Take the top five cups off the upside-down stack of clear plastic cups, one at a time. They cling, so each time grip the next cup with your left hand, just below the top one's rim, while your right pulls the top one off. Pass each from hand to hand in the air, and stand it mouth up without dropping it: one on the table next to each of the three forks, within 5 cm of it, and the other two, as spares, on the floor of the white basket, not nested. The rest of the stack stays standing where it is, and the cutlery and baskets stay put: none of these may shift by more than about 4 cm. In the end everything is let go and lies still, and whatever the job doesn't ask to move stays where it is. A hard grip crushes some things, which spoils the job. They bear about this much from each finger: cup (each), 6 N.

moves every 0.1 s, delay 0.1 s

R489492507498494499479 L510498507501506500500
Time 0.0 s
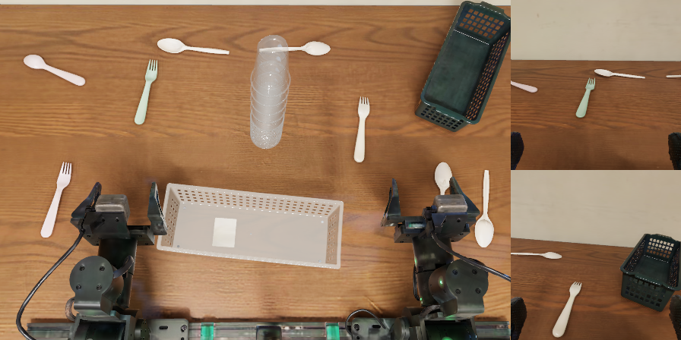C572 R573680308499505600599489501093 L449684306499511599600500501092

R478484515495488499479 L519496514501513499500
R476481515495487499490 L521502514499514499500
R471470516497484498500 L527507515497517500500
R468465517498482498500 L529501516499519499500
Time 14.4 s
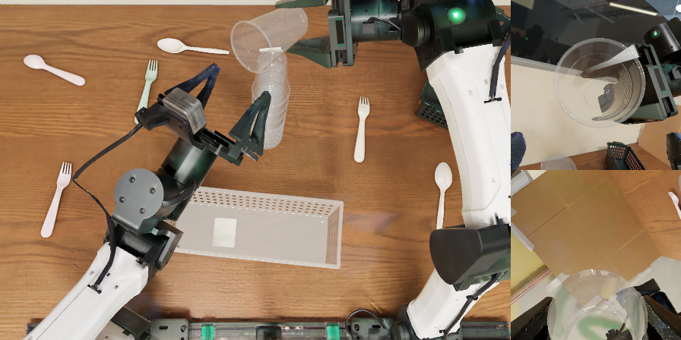C572 R510629345406531512518580442054 L498630326553469579575473440090

R502500504
R501498503
R501496502
R501496501
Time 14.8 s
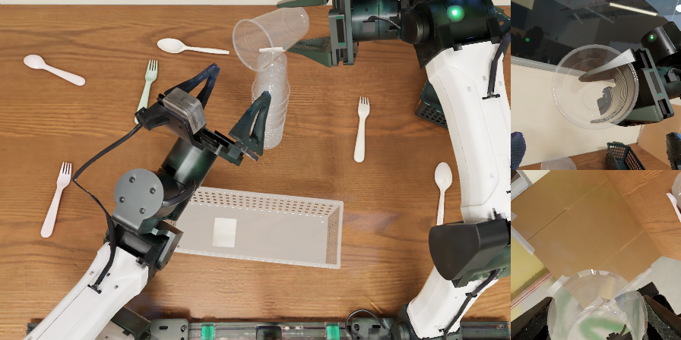C572 R510630346406531512518579441054 L498630326553469579575473440090

hold
hold
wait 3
L501491505503498498500
L501482510507496496500
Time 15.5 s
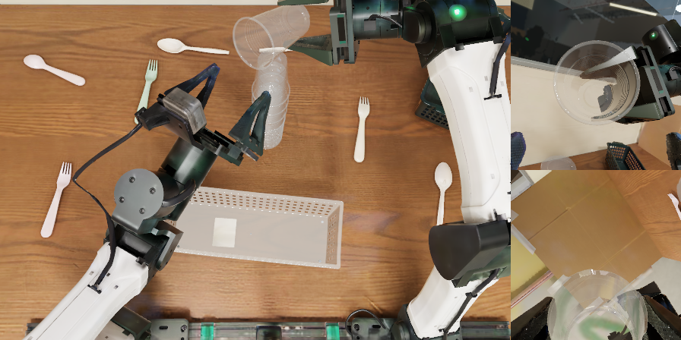C572 R510630346406531513518579442054 L498630325552468579575474440090

L505488517505496497500
L509504522499497500500
L511507522497498503500
L510501519498499503500
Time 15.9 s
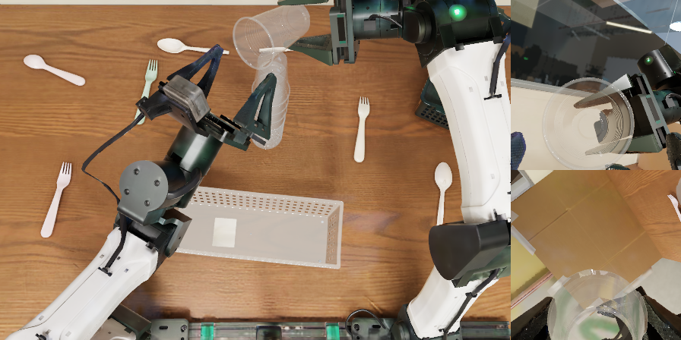C572 R510630346406531513518579442054 L500624329550461577575474439090

L507495516498499503500
L505496516497499503500
L503500516497499503500
L502505516496499503500
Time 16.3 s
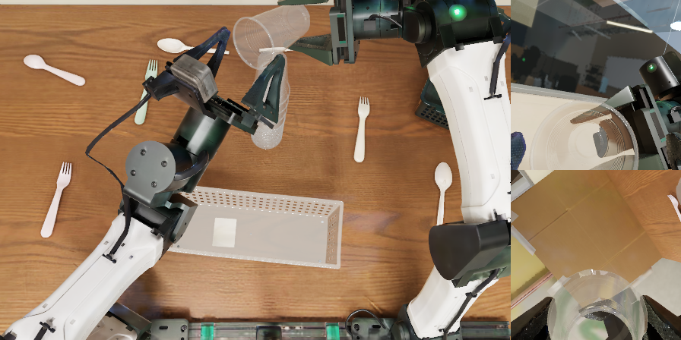C572 R510630346406531513518579442054 L502619333550461577575474439090

L501510514496498503500
L500512512496498503500
L499511510497499503500
L499511509497499503500
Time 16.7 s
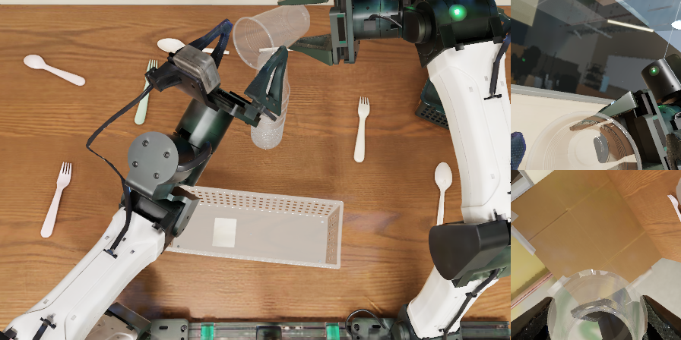C572 R510630346406531513518579442054 L503618334550462578575474439090

L499511509497499502500
L500512508497499502500
L500509507498499502500
L500506504
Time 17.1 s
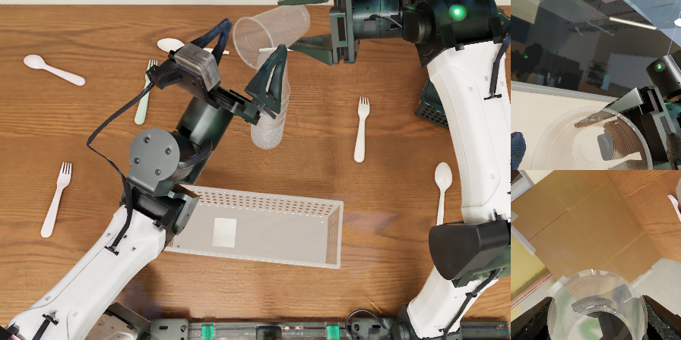C572 R510630346406531513518579442054 L503620336549464579576474440090

L499503502
hold
hold
hold
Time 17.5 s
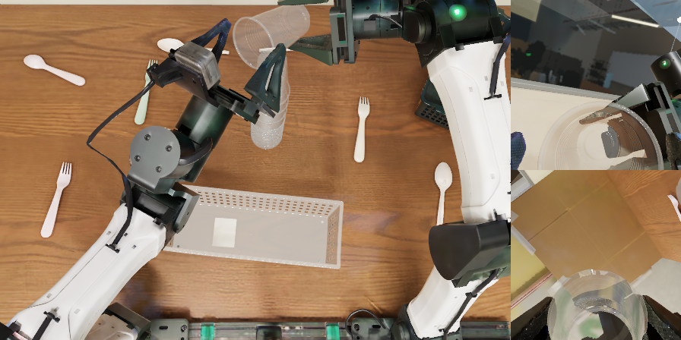C572 R510630346406531513518579442054 L502621336549464579576473441090

hold
L501501500500500501481
L500501500500500501481
L500501500500500500491
hold
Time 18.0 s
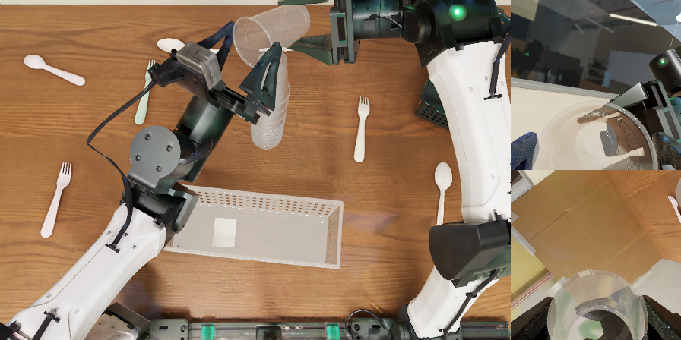C572 R510630347406532513518579442054 L503621336550465579576474440073

hold
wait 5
R499500499500500501538
R499500499500500501538
R500500499499500501518
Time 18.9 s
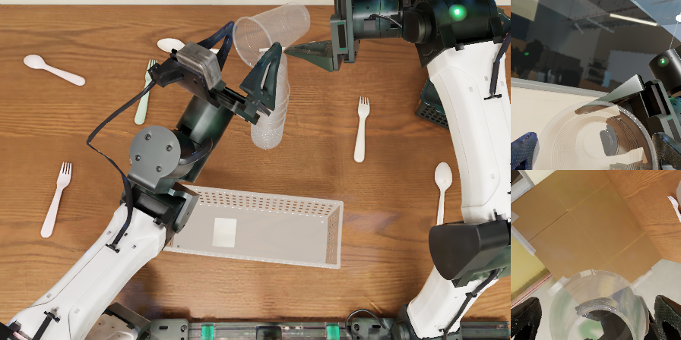C572 R510630347406531514518580442082 L503621336550465579576474440073

R500502498
R500502498
R500501498
R515497495502499499500 L489501495498500502500
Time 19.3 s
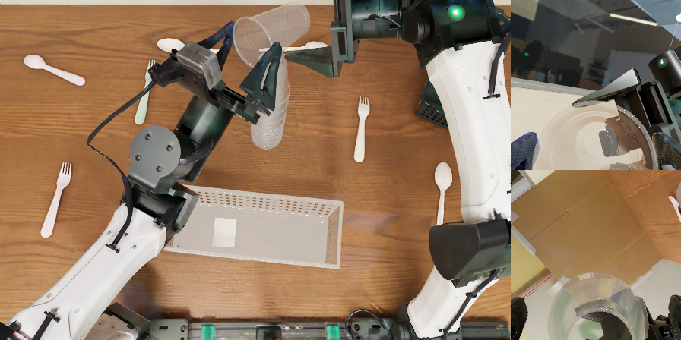C572 R510631347406531513518579442091 L503621336550465579576474440073

R530494493506498498500 L478502489497501503500
R526490496510498498500 L481499488499501502500
R513490500521495497500 L483502492498505504500
R501500499524492494500 L483517502494507508500
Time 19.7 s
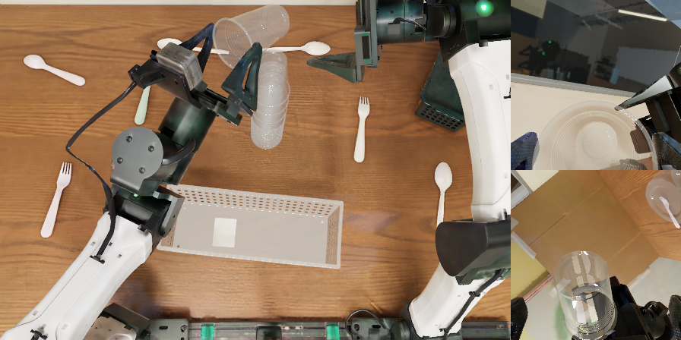C572 R518631345407533514519578440091 L496621336548468582579475444073

R499506499526491492500 L480526509491508511500
R500508500528492490500 L484525508491510511500
R500511500529492489500 L488525508491511512500
R500514500528493487500 L489522510493511512500
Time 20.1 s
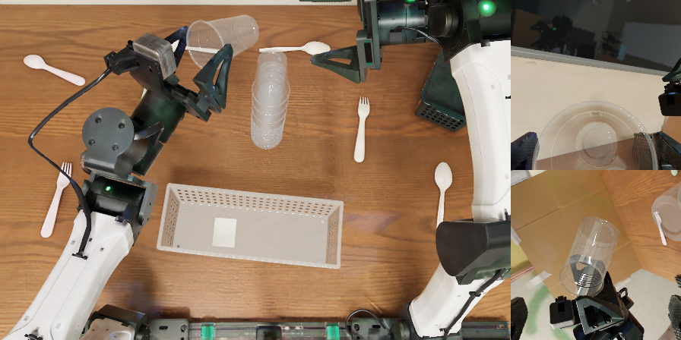C572 R519632345407535514527588460091 L486631342552484584581476446073

R499512499529493487500 L490518512494511512500
R499509498531492487500 L489515513495511513500
R498508496531492487480 L489514513496511513500
R498508497530492487480 L489514514496511513500
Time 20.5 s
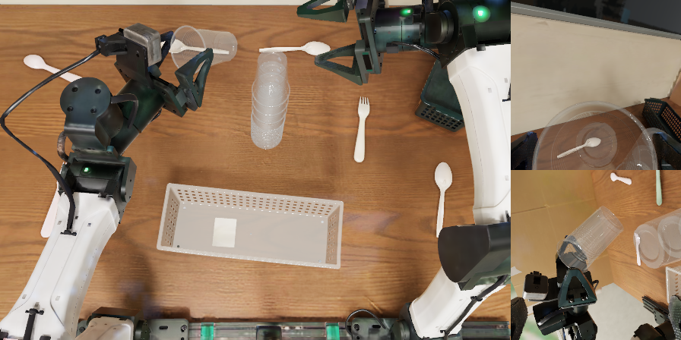C572 R520637345410540517537591484086 L479642348557503582581478445073

R498509497529492487490 L490515514496510513500
R498510498529492487500 L489515514497510513500
R497511498529492486500 L489516514497510513500
R497510497529492486500 L488517515497510513500
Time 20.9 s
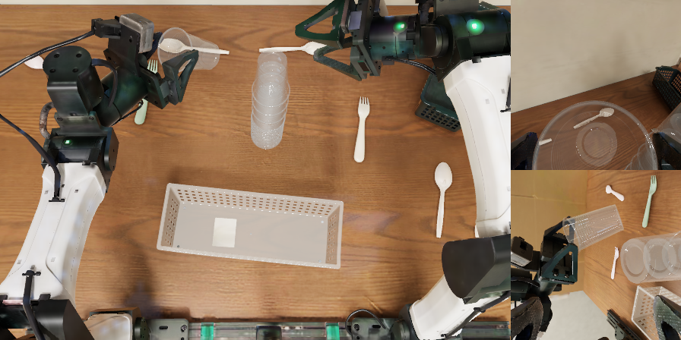C572 R520640345413543522546588511072 L472653354560520578580481443073

R497510498529492486500 L488517515498510513500
R498510498528493487500 L488517516498509513500
R498510498528493487500 L488518516498509514500
R498511498527493486500 L488519516498509514500
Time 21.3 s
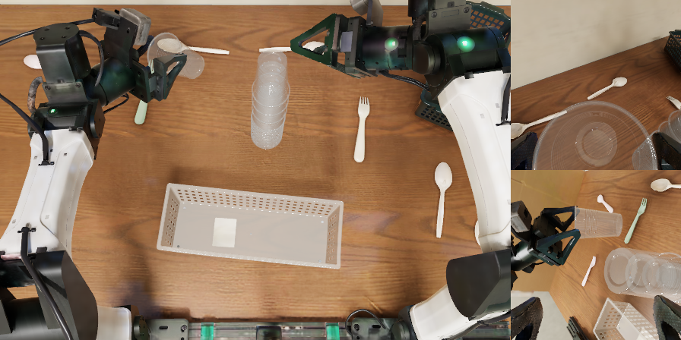C572 R519644345415546527553576537072 L466663360561537570579484441073

R498510498527493486500 L488520517499509513500
R498510498527493486500 L488522517499509513500
R498511499527493486500 L488524516497508513500
R498510499527493486500 L487525516497507514500
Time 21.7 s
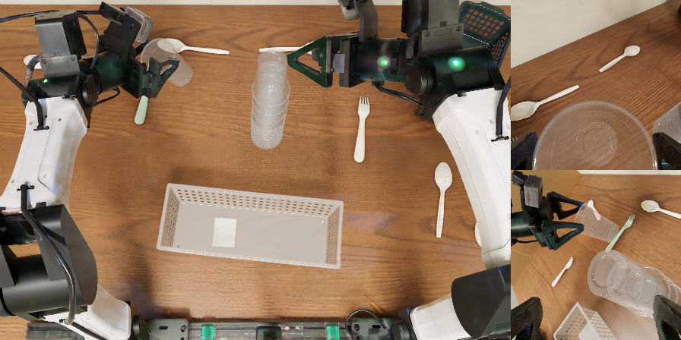C572 R519648344418546533557559558072 L461674364560551562576488436073

R498511499527493486500 L486526517497507514500
R498511499527493486500 L485527518497506514500
R499507499519495489500 L489517513499505510500
R498506499517496490500 L491515511499504510500
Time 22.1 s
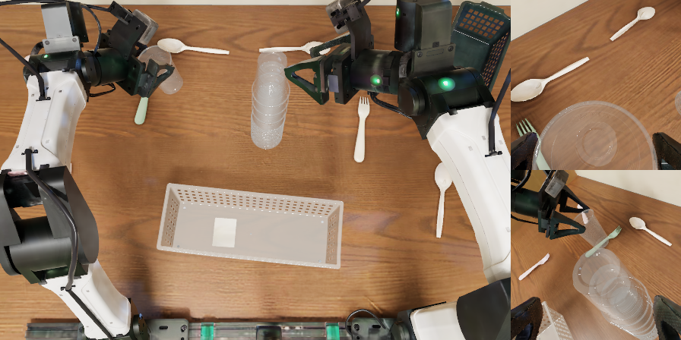C572 R518651344420546539557537574072 L457686369556564553574492433073

R498505500517496491500 L492513510499504509500
R498506498517496491500 L492515511498504509500
R498504498513497492500 L495512508498503506500
R498503499511498493500 L496510507499502505500
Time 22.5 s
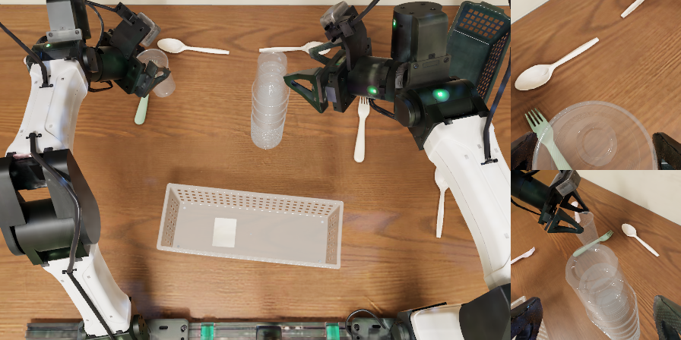C572 R518653344421545542555522581072 L454692371551571549572496431073

R498502500511498494500 L498506506499502504500
R498502499510498494500 L498506506499502504500
R498502499509498494500 L499506505499502503500
R497501499509499495500 L500506505498502503500
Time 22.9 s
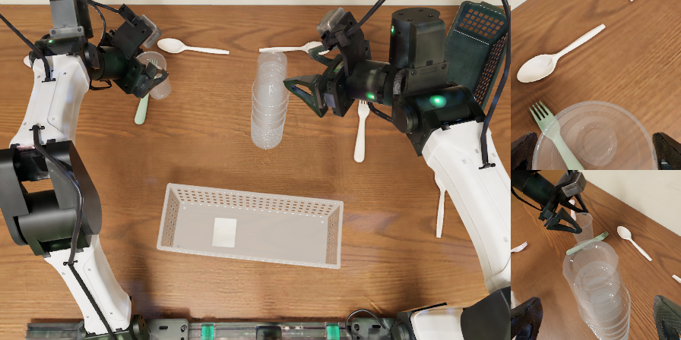C572 R518655344421544544554513583072 L453696372548574547571498430073

R498501499509499495500 L501505505498502502500
R498501499508499495500 L501505505499502502500
R498501499507499495500 L501505504499502502500
R498501499506499496500 L503502503
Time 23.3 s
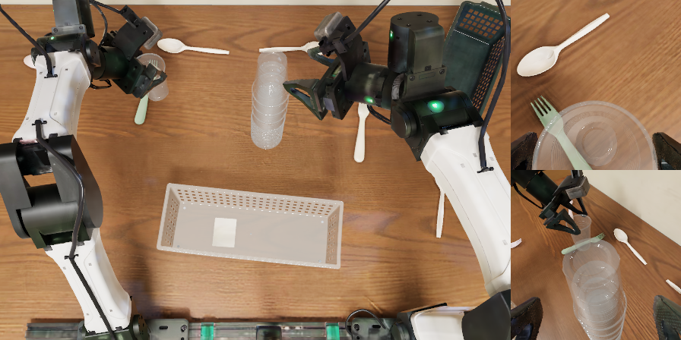C572 R518655344422543545553507585072 L451699373546577545571498429073

R498500499505500496500 L504499503
R498499500504500497500 L504497503
R498498500503500497500 L505497502
R498498500503500498500 L505497502
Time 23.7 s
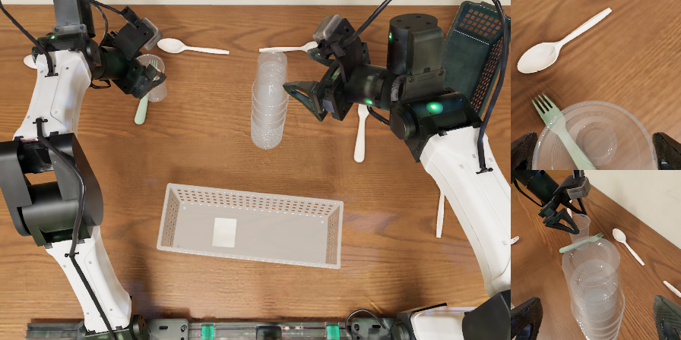C572 R518656344422543545552504585072 L451699373545578544571499429073

R498498500503500498500 L505498501
R499498500 L504498501
L503499501
L503500500
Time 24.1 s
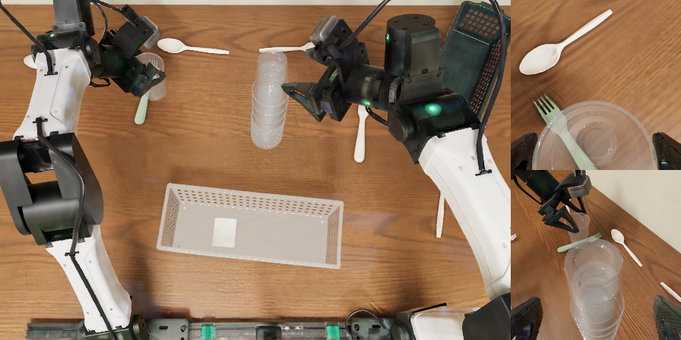C572 R518655344423544546552501585072 L451699374545578544571499429073

L503500500
L503500500
L503500499
hold
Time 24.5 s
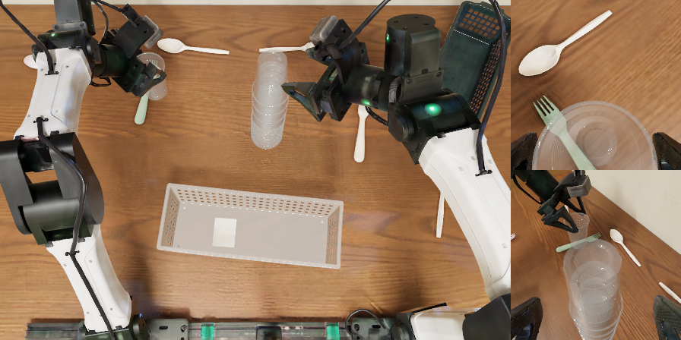C572 R518655344423544547552501585072 L451699374545578544570499429073

hold
hold
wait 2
L503507500500500501500
L505512501500500503500
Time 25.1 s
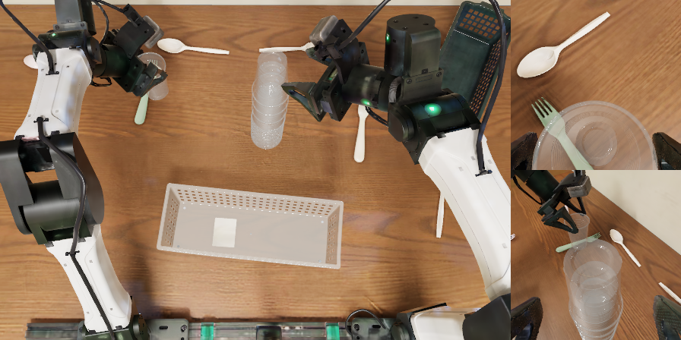C572 R518655344423544547552500585072 L452699374546577544570499429073

L506515500499499503500
L504519496497499502500
L501520496496498501500
L499519496496498501500
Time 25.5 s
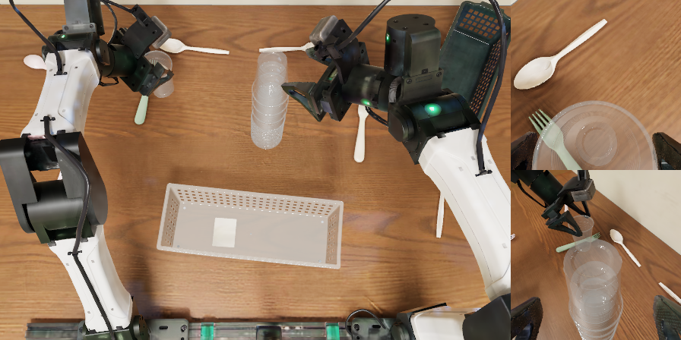C572 R518655344423544547552500585072 L455700375546576545568502427073

L498520496496498501500
L498520497497498501500
L497520497497498501500
L497519497497498501500
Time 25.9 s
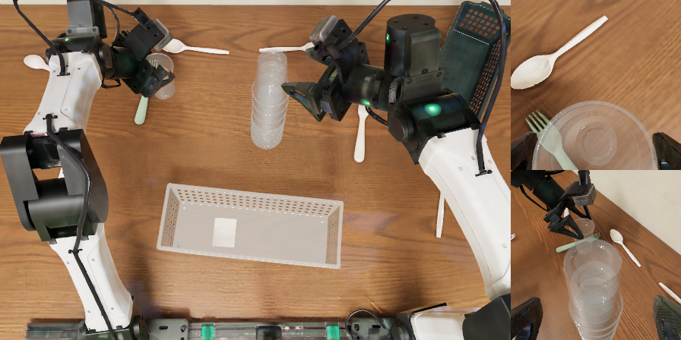C572 R518655344423544547552500585072 L455703376546576545568502427073

L498516496497498501500
L498513496497498501500
L498511495496498501500
L498510496497498501500
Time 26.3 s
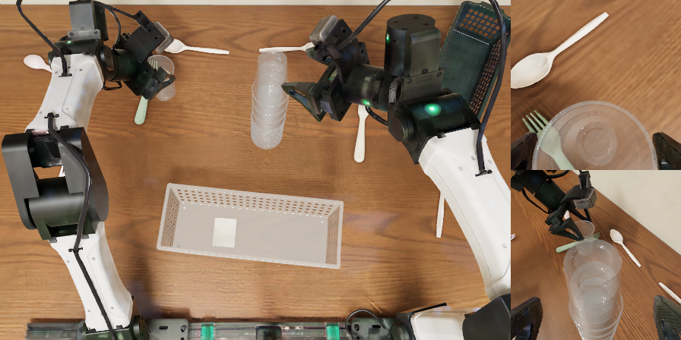C572 R518655344423544547552500585072 L455704376546576545568502427073

L497510496497498501500
L497511496497498501500
L497509496497498501500
L498507498498498501500
L499503499
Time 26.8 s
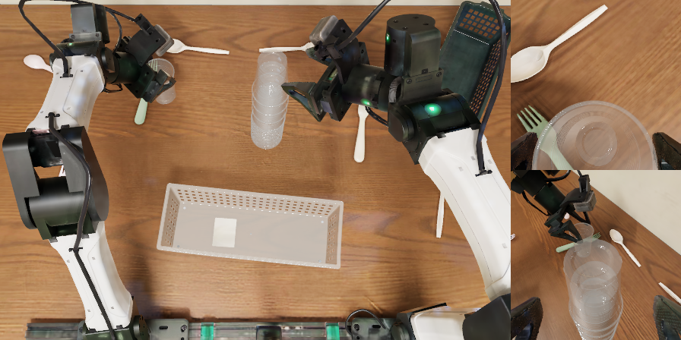C572 R518655344423544547552500585072 L454706375545578544569501427073

hold
hold
hold
hold
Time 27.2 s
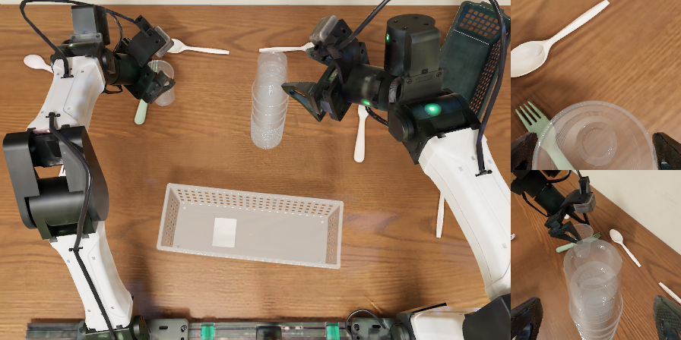C572 R518655344423544547552500585072 L454707375545578544570500428073

L500499500500500500519
L500499501500500500519
L499494501501500500510
L499489502
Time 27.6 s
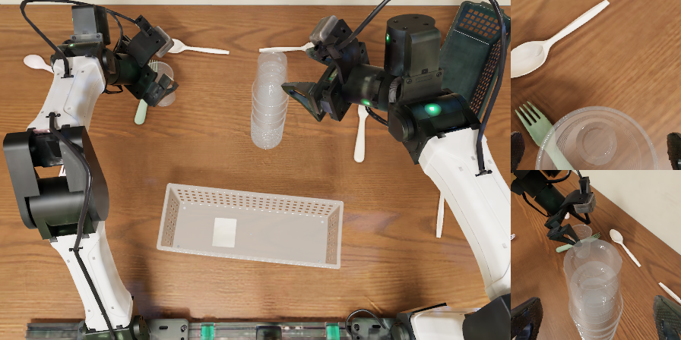C572 R518655344423544547552500585072 L454707375545578544570500428091

L499480502
L498471503502500500500
L504458500508502495500
L511449494513503491500
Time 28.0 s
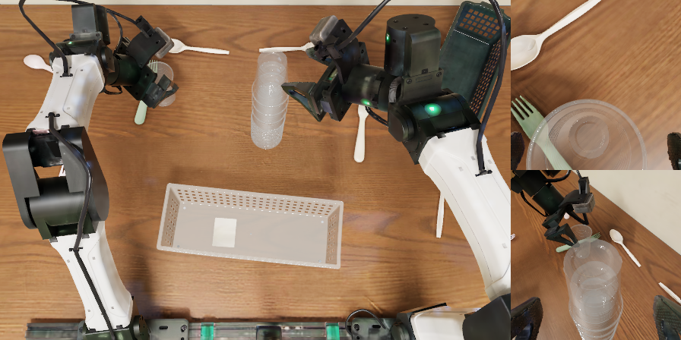C572 R518655344423544547552500585072 L455707373545579541570497428091

L524449484516505486500
L533452477517506482500
L528463479512505484500
L532473475508506483500
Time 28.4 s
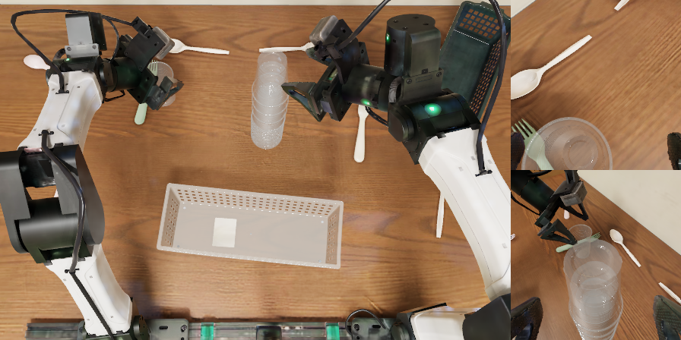C572 R518655344423544547552500585072 L460698370554567551568501426091

L535475474510506482500
L530475476508506485500
L532473474508506484500
L533472474511506483500
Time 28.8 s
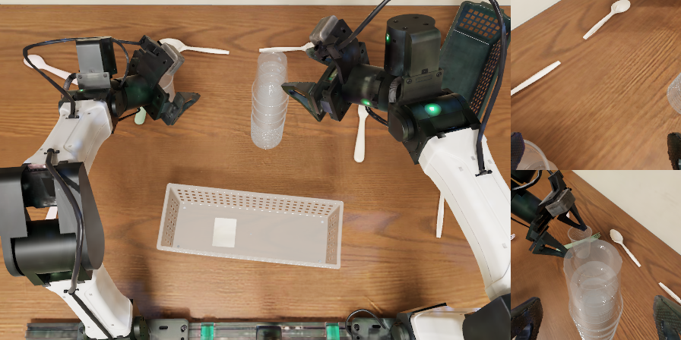C572 R518655344423544547552500585072 L469696363565554554564499423091

L528476476508505485500
L530478473506506484500
L532478473508506483500
L527481475505506485500
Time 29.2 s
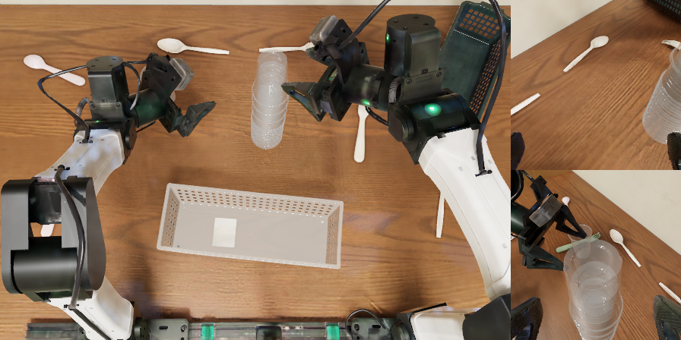C572 R518655344423544547552500585072 L478692357574536557561502421091

L527483474503506485500
L524483477505505485500
L524485476504505486500
L517491482500504490500
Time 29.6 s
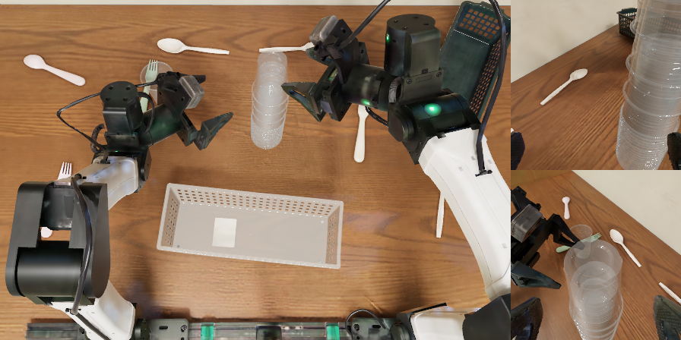C572 R518655344423544547552501585072 L487689350581518556557503418091

L513495487498503492500
L511495489500503493500
L512498490500503493500
L510502490499502494500
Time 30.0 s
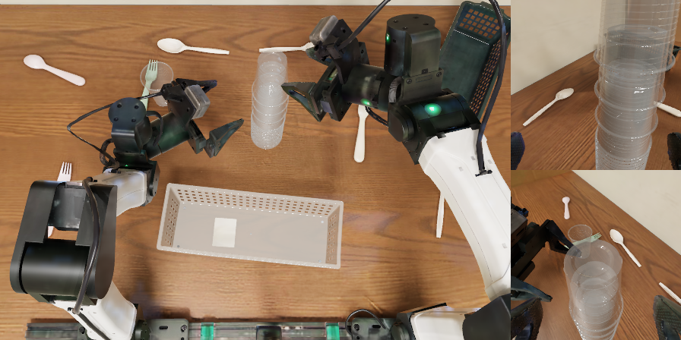C572 R518655344423544547552501585072 L492685346584509554554502416091

L508503492498502495500
L507502494499501496500
L507500495500501496500
L507500495500501496500
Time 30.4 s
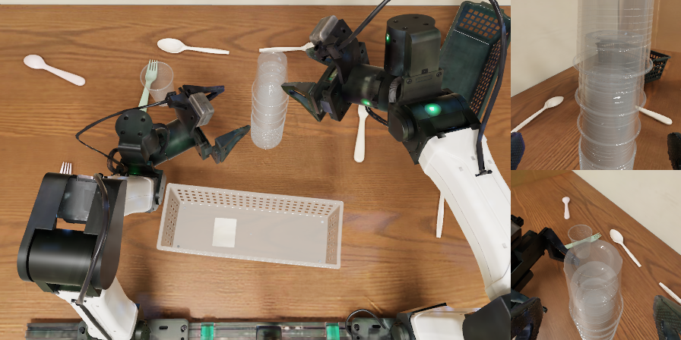C572 R518655344423544547552500585072 L495686343586503552552501414091

L505501497499500497500
L502502499
hold
hold
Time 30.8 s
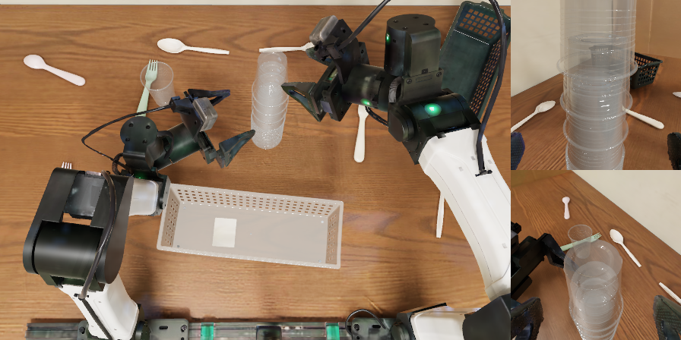C572 R518655344423544547552500585072 L497686341587501550550499413091

L499500501
L499500501
L499500502
L499499501
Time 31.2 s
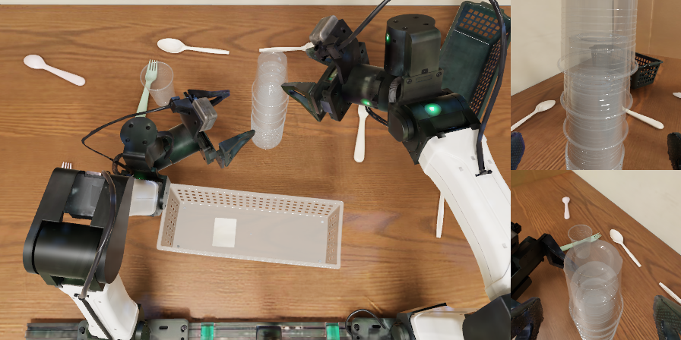C572 R518655344423544547552500585072 L497686342586501550550499414091

hold
hold
hold
R496503504501501500500 L504496507501499500500
R492506507501502499500 L509493514502498500500
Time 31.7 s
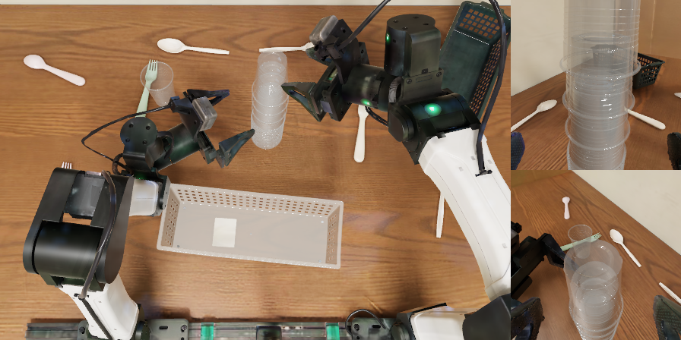C572 R517655344423543547552500586072 L497686342586501551551499414091

R487510510500502499500 L515493518
R486514513498503499500 L519492520
R486517516498504499500 L520493519
R488514516498504499500 L519494518
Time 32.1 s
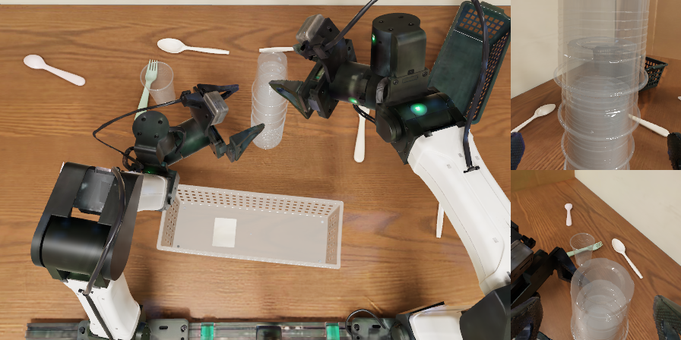C572 R512655345421541546550497587072 L502686345586501551551499414091

R493510514498504499500 L513494516
R495509513498504499500 L511494514
R495505513499504499500 L510494513502499500500
R495505511499504499500 L511494512
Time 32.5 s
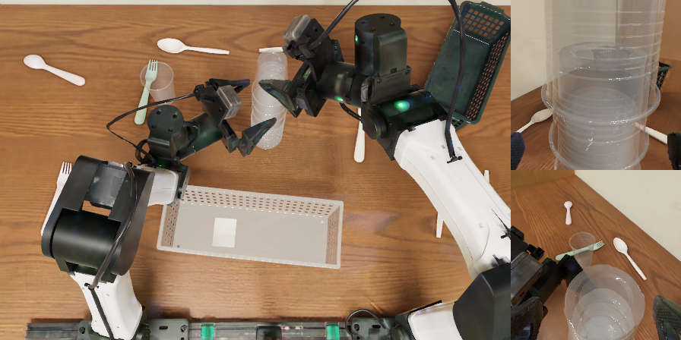C572 R508659347422542546550498587072 L507686348586501552552499415091

R496505511499504500500 L510494511
R498507509498503500500 L508496509502501500500
R499510507496503499500 L508498506
R499511505496503499500 L508499504501502500500
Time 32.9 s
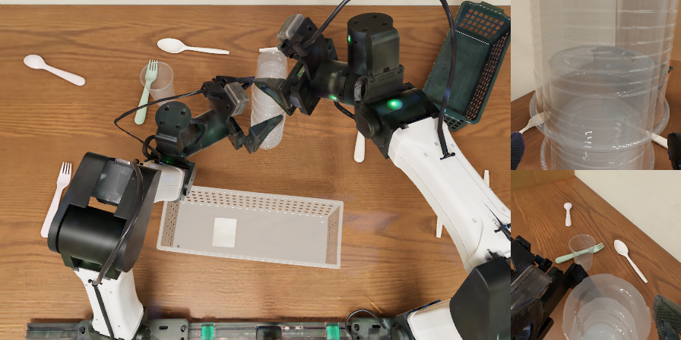C572 R507659348421541546550498587072 L509686349586501552552498414091

R499509505496502499500 L507497504
R500508505497503499500 L504494505
R501507506497503499500 L503493506
R502506506498503499500 L503493506
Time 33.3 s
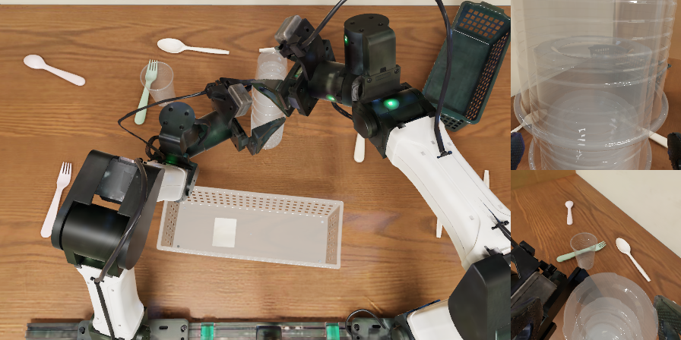C572 R506660348421542545550499587072 L511688349586502551551498414091

R502506506498503499500 L503493506
R502506506498503499500 L503494505
R502505505498503499500 L502495504
R502502504 L501498502
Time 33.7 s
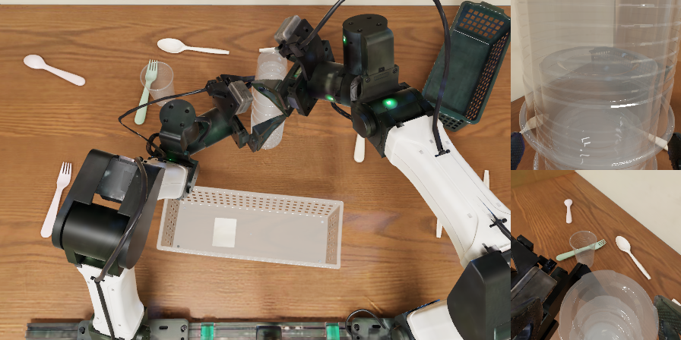C572 R506662349422543546550500586072 L511686350586501551551499414091

R501500502
hold
hold
hold
